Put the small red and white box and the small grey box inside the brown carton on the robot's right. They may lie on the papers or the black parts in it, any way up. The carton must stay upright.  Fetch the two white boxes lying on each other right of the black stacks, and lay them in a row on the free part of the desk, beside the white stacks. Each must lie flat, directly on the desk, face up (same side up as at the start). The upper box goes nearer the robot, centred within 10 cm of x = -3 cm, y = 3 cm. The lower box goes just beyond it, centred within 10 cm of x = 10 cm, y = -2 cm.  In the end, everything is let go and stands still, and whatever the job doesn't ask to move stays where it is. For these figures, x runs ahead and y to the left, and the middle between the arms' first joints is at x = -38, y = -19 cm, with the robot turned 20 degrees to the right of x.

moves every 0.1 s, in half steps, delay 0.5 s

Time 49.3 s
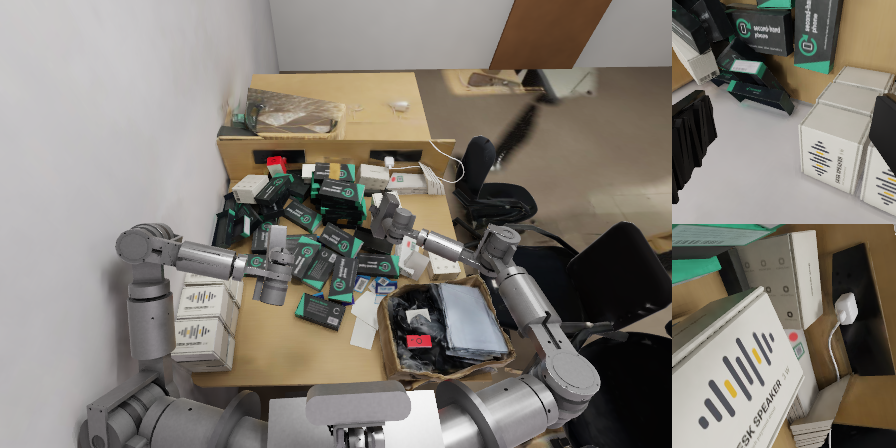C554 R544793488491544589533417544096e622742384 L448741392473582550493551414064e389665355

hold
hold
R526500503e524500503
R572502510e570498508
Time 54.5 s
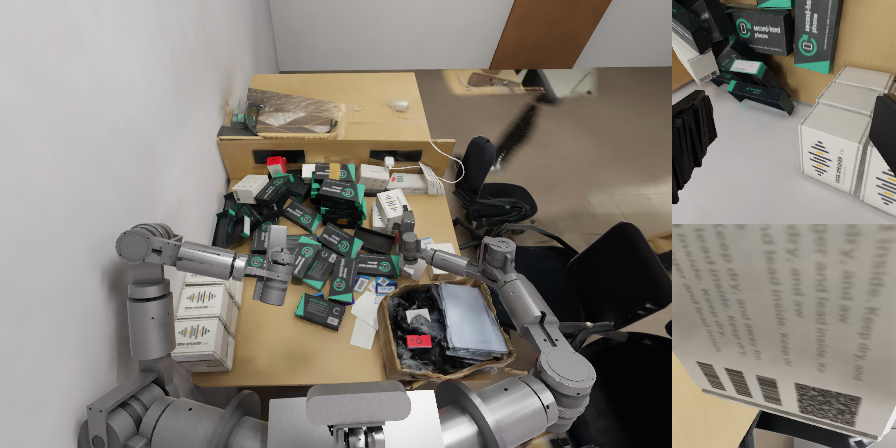C554 R577821491507534594502406534096e631755381 L448741392473582550493551414064e389665355

R500502504
R500500504
R500500504
R500500504
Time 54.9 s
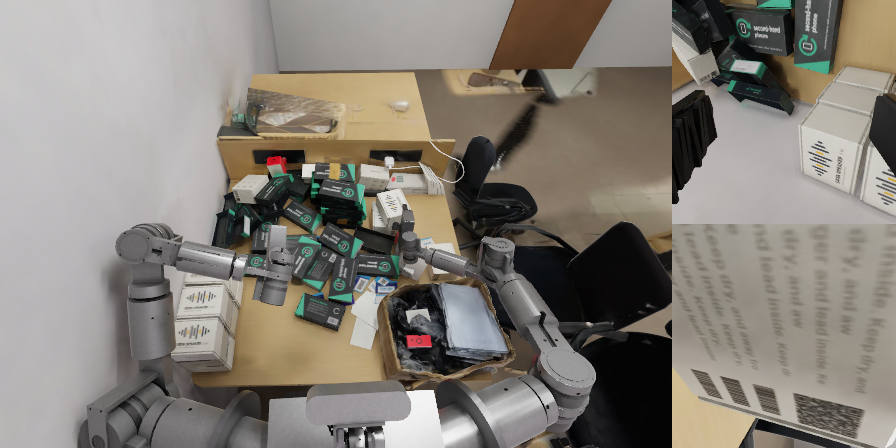C554 R577822491507534594502406534096e631755381 L448741392473582550493551414064e389665355

R500500504
hold
R500500502500500500470
R500500500500500500470
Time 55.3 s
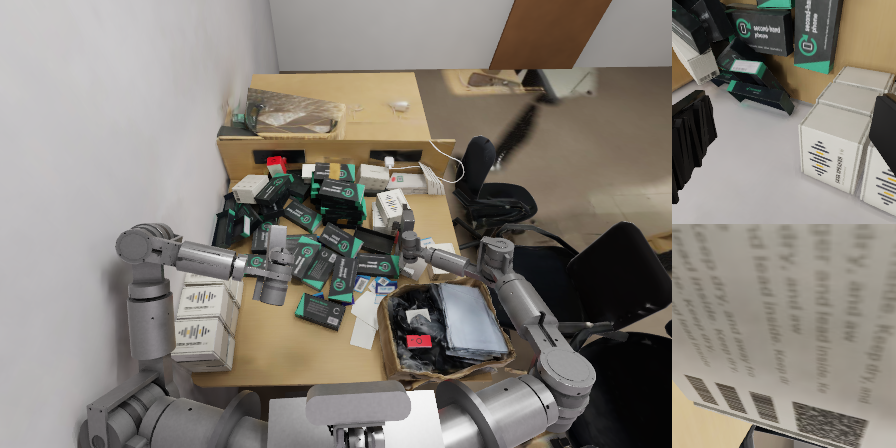C554 R577822492507534594502406534096e630755381 L448741392473582550493551414064e389665355

R498500500500500500474
R498500500500500500474
R500500500500500500474
hold
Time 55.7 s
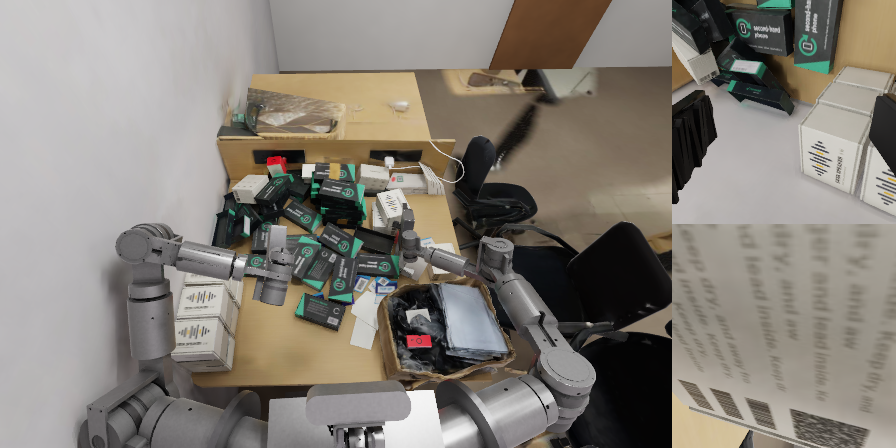C554 R577822493507534594502406534095e630755381 L448741392473582550493551414064e389665355

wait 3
R498490498e502496502
R494462492e514482507
R491430484502502502475e525466511
R489410471504502504477e535454512
R494402460502500502477e543448512
R500406454500498500477e548446508
R504418452500498498490e542452506
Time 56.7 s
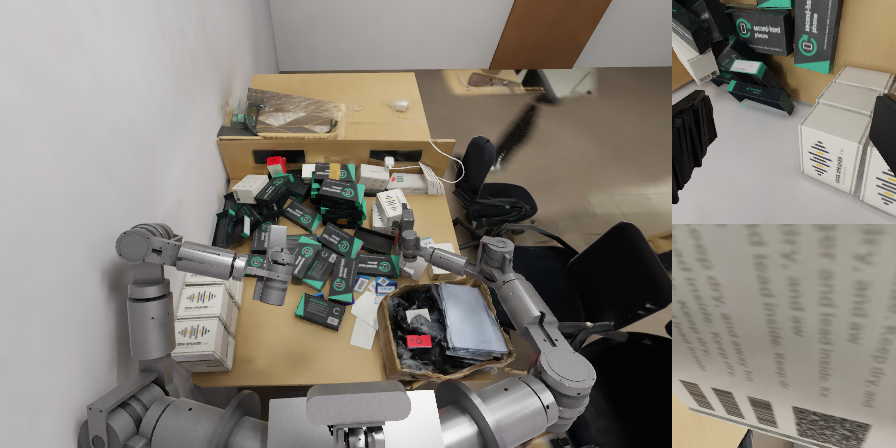C554 R577820492507535594502406534091e631753381 L448741392473582550493551414064e389665355

R508436458e534462504
R505462474498500498490e520478501
R502486492e508492500
hold
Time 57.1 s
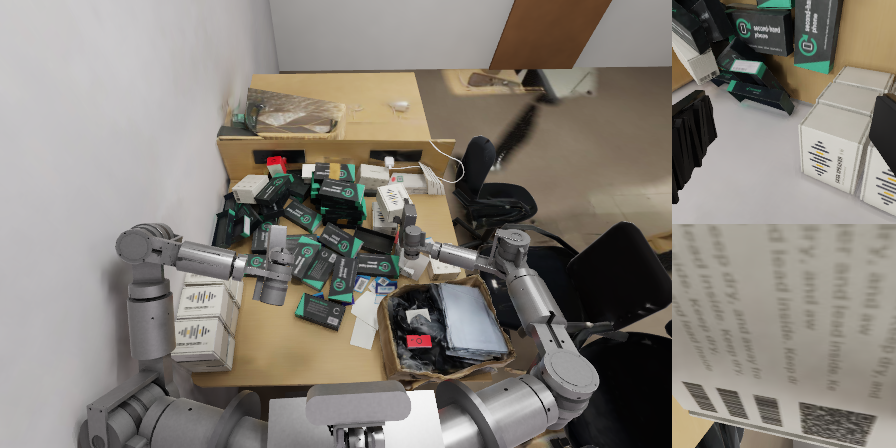C554 R575801485507534594504406534089e638744384 L448741392473582550493551414064e389665355

hold
hold
hold
R440420489509492511490e484476505
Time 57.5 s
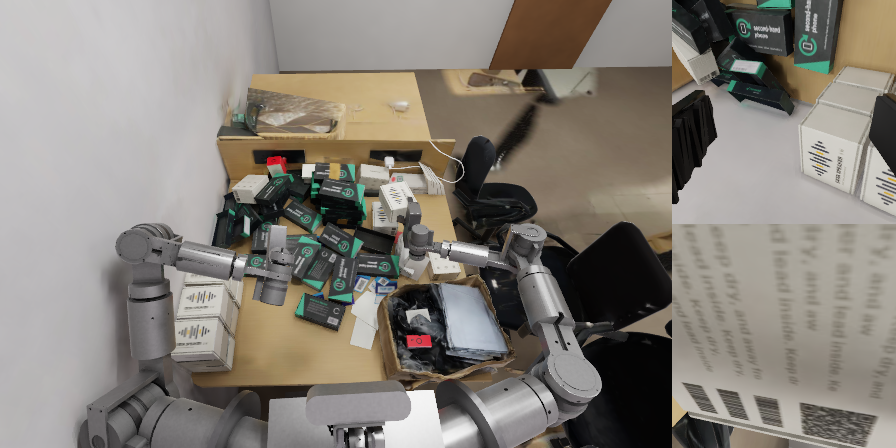C554 R576790477507535594502406535089e644737384 L448741392473582550493551414064e389665355

R338272454529480528490e451428513
R382332462521486519482e459446510
R424384466513488513482e472460505
R451420473510492509482e484472503
R488478493
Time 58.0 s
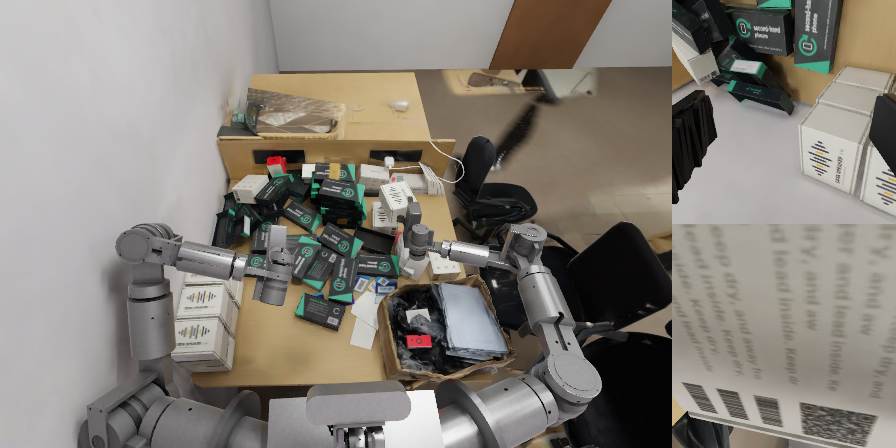C554 R573786476505533594503406533087e643736385 L448741392473582550493551414064e389665355

hold
hold
hold
R467518486498492496490e484508501
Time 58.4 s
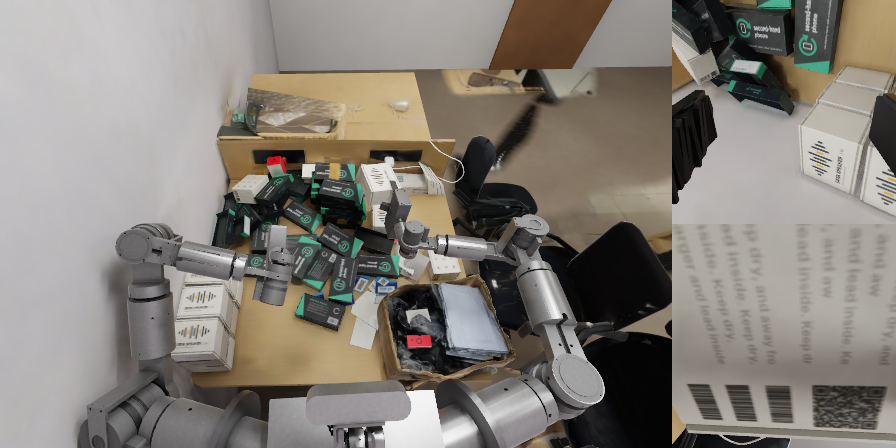C554 R551752468492520598513403520084e637725386 L448741392473582550493551414064e389665355

R377568442497470488490e446528501
R278630370493444478490e400556495
R215672287491424474490e367580481
R331604359495454486490e419550486
R332604311495446488490e413554473
R364582343497456490490e431544476
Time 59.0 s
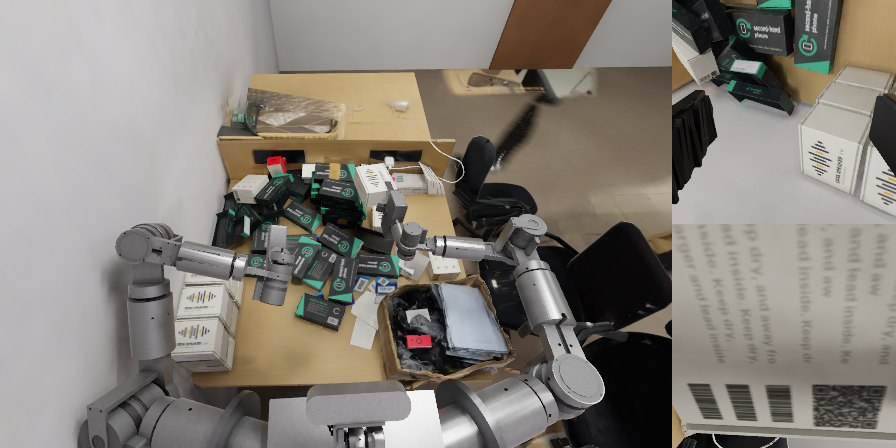C554 R542755465485520597510403521084e632727386 L448741392473582550493551414064e389665355

R355590278495446490484e414554459
R383568320496454494485e434542469
R388562274496450496486e422548454
R413548319498460496486e438536463
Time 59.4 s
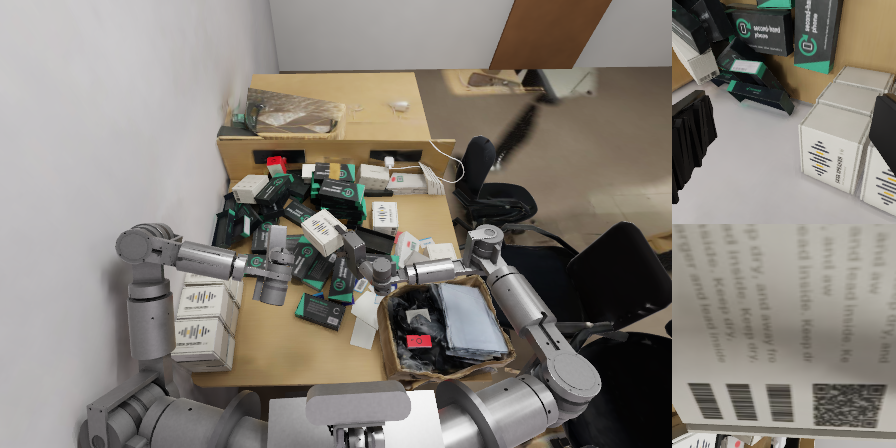C554 R495783429448529580484404524083e612739383 L448741392473582550493551414064e389665355

R425538294496458500486e436536453
R412536229496444502490e423546438
R448518309498462502490e446532453
R483506433500486500490e481510483
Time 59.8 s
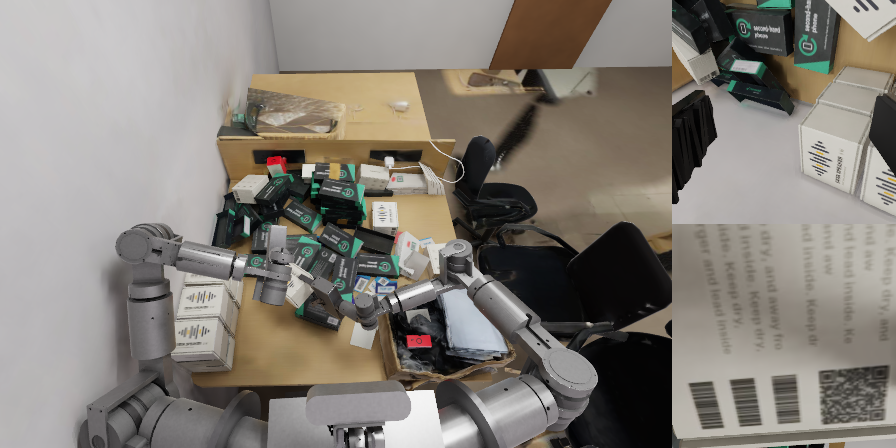C554 R466800385424535554470406518081e595749376 L448741392473582550493551414064e389665355

R499502490
hold
hold
hold
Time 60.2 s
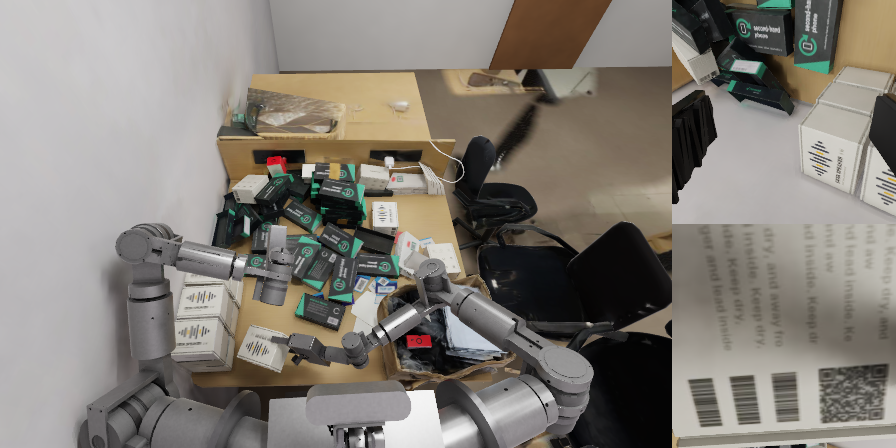C554 R448808337410536524465407509081e581758365 L448741392473582550493551414064e389665355

R490518505500502502490e499516490
R469562520e493544472
R465598524e490560457
R479584515e492546466
R494538504e495520484
R498506500
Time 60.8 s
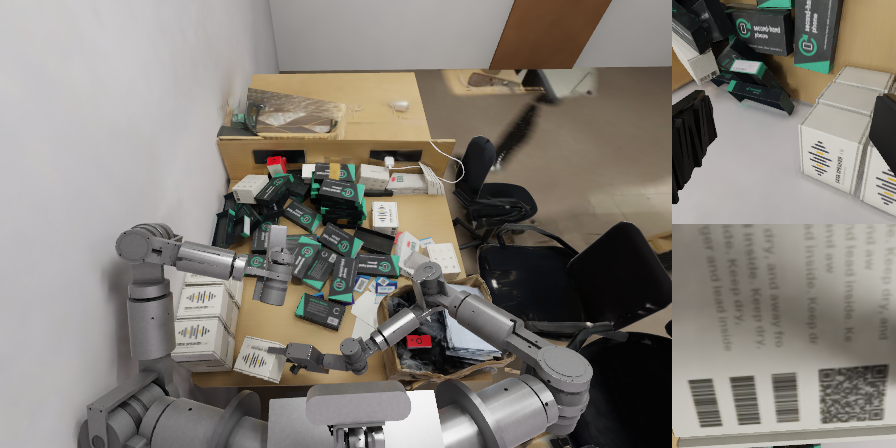C554 R446810332409536521465407507081e579760363 L448741392473582550493551414064e389665355

hold
hold
hold
R500508500
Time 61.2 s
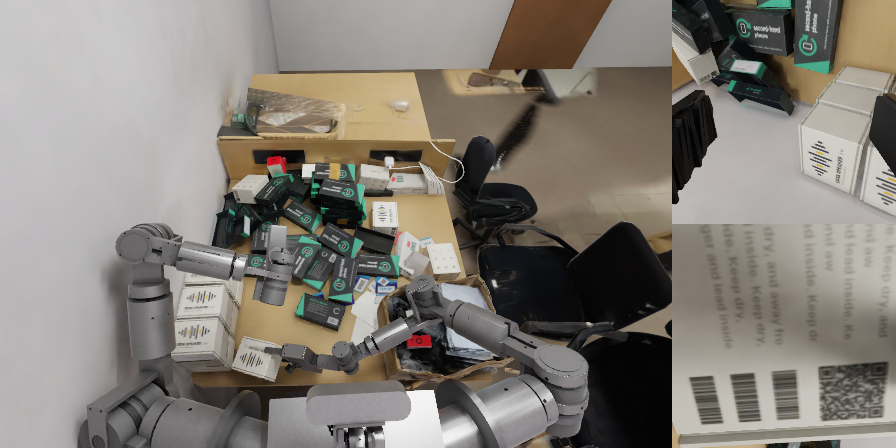C554 R441825336409535521466406508080e577769356 L448741392473582550493551414064e389665355

R500514500
R500510500498500498516
R500502500498500498516
Re504508496
Re504510496
hold
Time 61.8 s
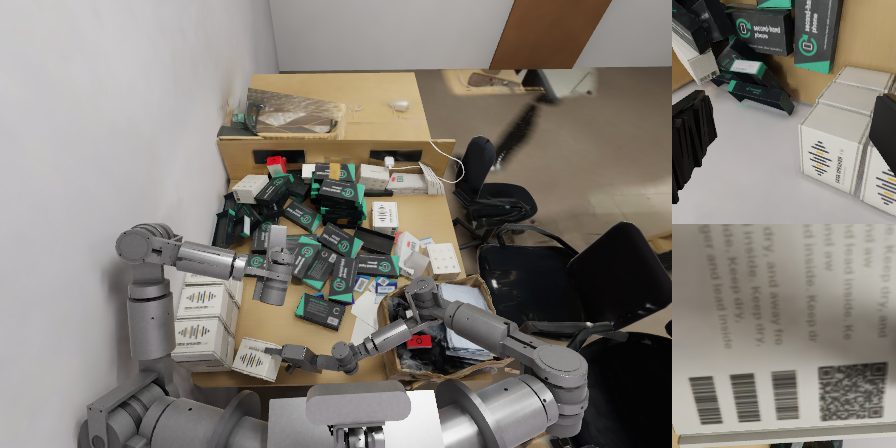C554 R440827336409535521466406507080e577770356 L448741392473582550493551414064e389665355

hold
R504512500500500496500
R510522499499500490500
R508514498498500494500
